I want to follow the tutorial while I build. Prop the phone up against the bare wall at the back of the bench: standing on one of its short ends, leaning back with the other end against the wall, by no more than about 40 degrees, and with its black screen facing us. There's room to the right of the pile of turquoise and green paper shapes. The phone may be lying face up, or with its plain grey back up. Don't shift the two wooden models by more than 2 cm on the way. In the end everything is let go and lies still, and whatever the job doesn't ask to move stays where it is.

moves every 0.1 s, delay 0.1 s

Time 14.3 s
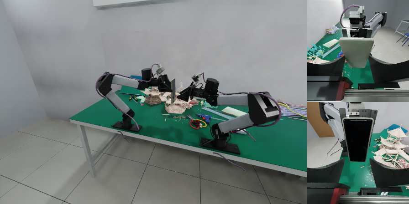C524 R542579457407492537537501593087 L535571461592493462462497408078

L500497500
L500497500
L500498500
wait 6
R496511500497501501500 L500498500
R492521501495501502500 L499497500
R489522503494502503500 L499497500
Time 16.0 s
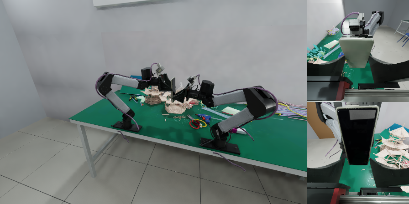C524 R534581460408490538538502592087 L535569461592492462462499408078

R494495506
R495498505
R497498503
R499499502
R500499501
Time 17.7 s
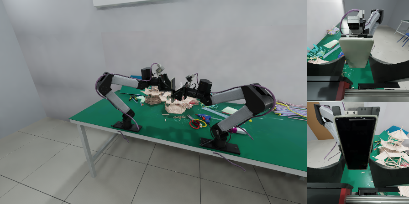C524 R532581462409490539539503592079 L535568461592492462462499408086

R501497500 L500505500
R501496499 L501508500
R501496499 L501509500
R501496499 L501509500
R501496499 L501509500
R513498492501501501490 L491511504
R525500486500502501490 L481514507498501503500
R545500489500509501490 L474516512498495503500
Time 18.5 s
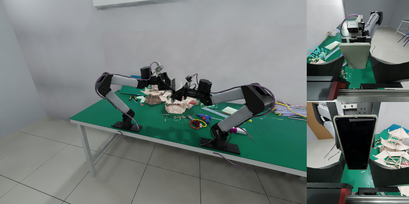C524 R535580461410489541541502591079 L532566462592490463463503407086

R558503496499514500490 L472521514496490505500
R566496508500520499490 L474520513495487505500
R568488514501522498490 L476517514495485504500
R568491519500524498490 L481515511495489504500
R567489521501526498490 L485514510495492504500
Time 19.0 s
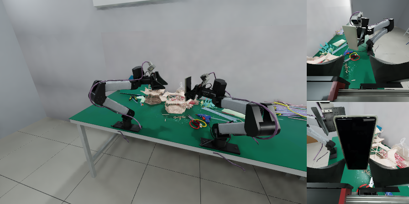C524 R565577467428491569569501572079 L520565465597490477477504403086

R568495526498528498490 L493512508495495504500
R572501531496530498490 L499513507495498504500
R573500534497531497490 L502512505496499503500
R576499536497531497490 L502511505496499503500
R576498536498530496490 L502511505496499503500
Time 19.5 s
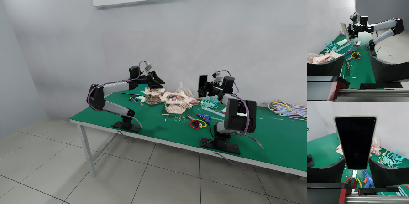C524 R594579480462498593592504538079 L518564466598490481481504402086

R577497536499530496490 L502511504496500503500
R576499537498528496490 L502511504496500503500
R577502537497526497490 L502511504496500503500
R577501538497524496490 L502511505496499503500
R576502537497523496490 L502511505496499503500
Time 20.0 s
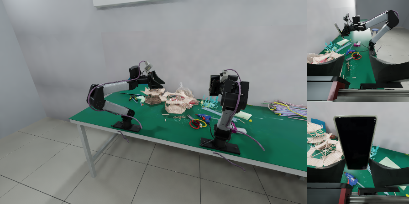C524 R624583498496506600600503504079 L518564466598490481481504402086

R573504538497521496490 L502511505496499503500
R572504539497519496490 L502511505496499503500
R571506540498516497490 L502511504496500503500
R570507541500514497490 L502511504496500503500
R567510542501512498490 L502511504496500503500
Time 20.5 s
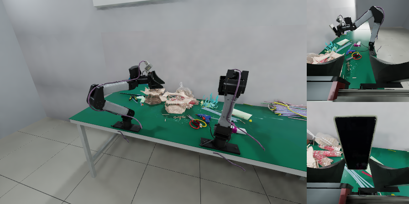C524 R654589519520513597598501480079 L518564466598490481481504402086

R564513543501510499490 L502511504496500503500
R560517543501508500490 L502511504496500503500
R558518544501507500490 L502511503496500503500
R552519542502505500490 L502510503496500503500
R547519540502504500490 L502510503496499503500
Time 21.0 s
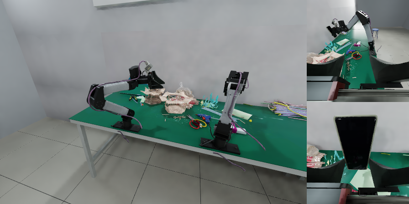C524 R675599537528514595596500472079 L518565467598490481481504402086

R540519535501503501490 L502510503496499503500
R535517531501503501490 L502510503496500503500
R529513526502503500490 L502509502497500502500
R525510523502502500490 L502509502497500502500
R520508517 L502509503497500502500
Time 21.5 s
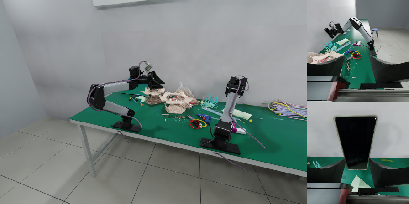C524 R688609551530514594595500470079 L518565467598490481481503402086

R517506513 L502509502497500502500
R513503508 L502510502496500503500
R510501505 L502510503496500503500
R503502502501500501490 L502510502496500503500
R498504502500499501490 L502510502496500503500
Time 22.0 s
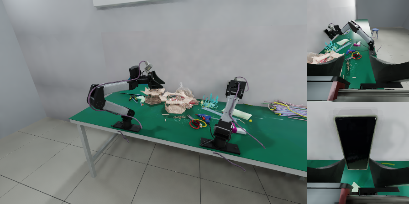C524 R691612556530514594595500470079 L518565467598490481481503402086

R498504501 L502510503497500503500
R498503501 L502510503497500503500
R499504500 L502510502496500503500
R499503500 L502509503497500502500
R499504500 L502509503497500502500
R499504500 L502510502496500503500
R500503500 L502511503496500503500
R500504500 L502510503496500503500
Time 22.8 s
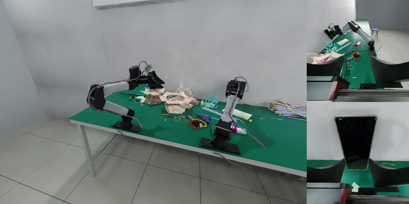C524 R691612556530514594595500470079 L518565467598490481481504402086

R500503500 L502510502496500503500
R499504500 L502510503496500503500
R499504500 L502510503496500503500
R499503500 L502510503496500503500
R500504500 L502510503496500503500
R499524499498501503490 L502510503496500503500
R497545498496501505490 L502509503497500502500
R497551497496501506490 L501509502497499502500
R496553496496501506490 L501509502497499502500
R496543497498501505490 L501509502497500502500
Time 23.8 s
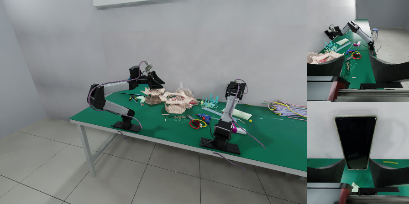C524 R691622555530516594595501469079 L518565467598490481481503402086

R496533497499501504490 L501509501497500502500
R496528497499501504490 L501509501497500502500
R496527497499501504490 L501509502497500502500
R496528497499501504490 L501509502497500502500
R495529497498500504490 L501509502498500502500
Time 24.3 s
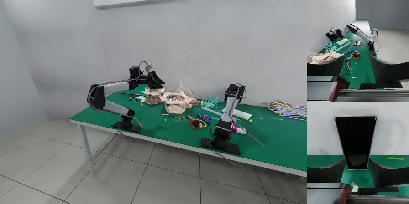C524 R691628555531515594595501468079 L518565467598490481481502402086

R495529497498500504490 L501509502498500502500
R495528497498500504490 L501509502498500502500
R494530497497500504490 L501509502497500502500
R494532496497500505490 L501509502497499502500
R497518498499500503490 L501509502497499502500
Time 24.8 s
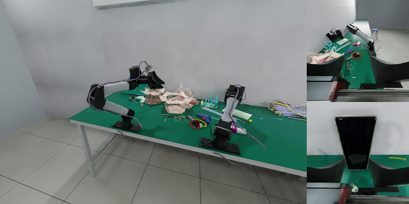C524 R692629556531513594595501468079 L518565467598490481481502402086

R500504501500500501490 L501509502498500502500
R500504501 L501509502498500502500
R500505500 L501509502498500502500
R500505500 L501509502497500502500
R499505501 L501509502497500502500
R500505500 L501509502497500502500
R500505500 L501509502498499502500
R500505500 L501509502
R500505500 L501508502
R500505500 L501508501
R500505500 L501508501
R500504501 L501508501
R499504500 L501508501
R499504500 L501508501
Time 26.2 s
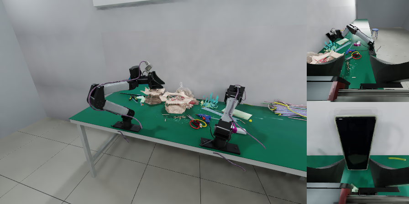C524 R692629556531513594595501468079 L518565467598491481481502402086

R499505499 L501508501
R499504500 L501506501
R499505500 L501503501
R499504500 L501502501
R499504500 L501502501
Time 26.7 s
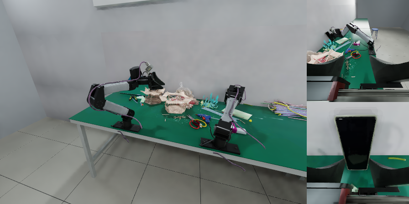C524 R692629556531513594595501468079 L518567467598492481481500402087

R499504500 L501502501
R499505500 L501502501
R499504500 L501502501
R499504499 L500502501
R499504499
R499504499
R499504499
R499504499
R498510500497500501490
R497516501495500502490
R497517502494500502490
R496517503494500502490
R496517502495500501514
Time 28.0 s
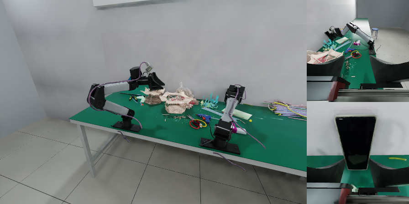C524 R692629556531516594595502468079 L518567467598492481481500402087

R496517501496500500510
R496517501496500500509
R496514501497500500500
R496507501
R496505501
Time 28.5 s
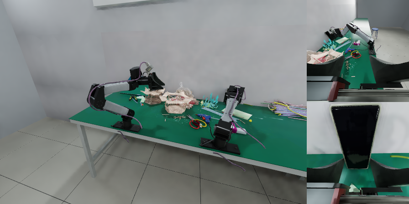C524 R692633556531518593595502468087 L518567467598492481481500402087

R496505501
R496505501
R496505501
R496505501
R496488499500500498500
R496471497501500497500
R495465494
R494457493
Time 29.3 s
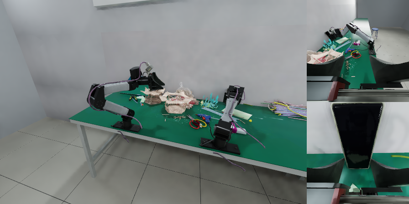C524 R691634556531520593595502468087 L518567467598492481481500402087

R496444487503499497500
R497436481503499497500
R493429467502499498500
R487426457501498498500
R488433452500498498500
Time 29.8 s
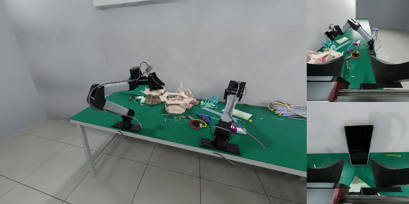C524 R686618548531522592595502468087 L518567467598492481481500402087

R491441451
R492458458500499498500
R492471465
R494483480
R496490491
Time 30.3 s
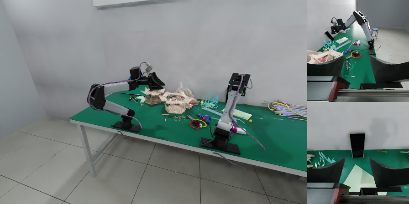C524 R684605535532523592595501467087 L518567467598492481481500402087

R498492494
R498492494
R498492494
R498491494
R499490494
R500488495
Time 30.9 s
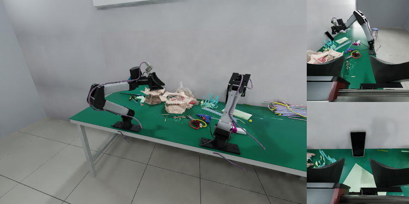C524 R683606535531524592595501468087 L518567467598492481481500402087

R501487495
R501487495
R501488495
R501488495
R502488495
R502487495
R502487495
R501487496
R501487496
R501487496
R501487496
R501487496
R501489496
R501494497
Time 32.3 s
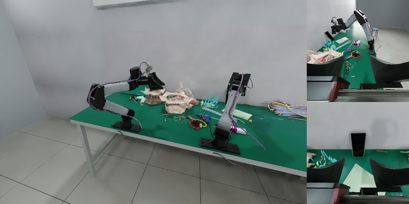C524 R683602534531522593595500469087 L518567467598492481481500402087

hold
R500504499
R500504499
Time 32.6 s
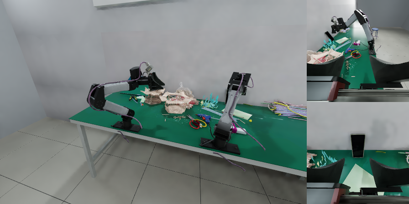C524 R683602534531521593595500469087 L518567467598492481481500402087

done
